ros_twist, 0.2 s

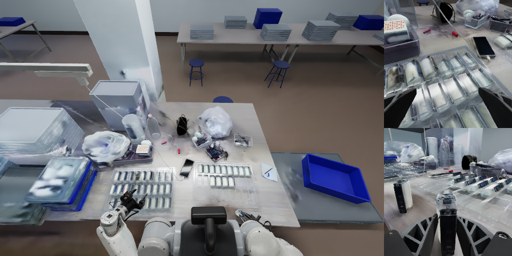R 163 -279 45, 70 70 -16, 70 -71 -3, 21. L 259 394 174, 76 -32 -56, -37 -93 2, 80. Camera -46 59 1202, 64 0 -76, 1 -100 0

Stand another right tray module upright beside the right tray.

right_twist: {linear: {x: 0.003, y: -0.001, z: -0.013}, angular: {x: 0.00, y: 0.00, z: -0.01}}
right_gripper: {position: 0.006}
left_twist: {linear: {x: 0.000, y: 0.000, z: 0.000}, angular: {x: 0.00, y: 0.00, z: 0.00}}
left_gripper: {position: 0.080}
